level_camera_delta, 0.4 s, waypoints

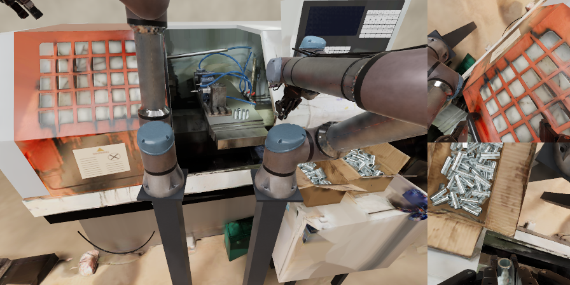R 302 395 816, -11 97 21, -88 0 -47, 19. L -523 19 692, 27 87 41, -84 0 55, 88. Camera 732, 0 55 84, 100 0 0

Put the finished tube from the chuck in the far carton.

R678556443505522501481 L500500500500500500500
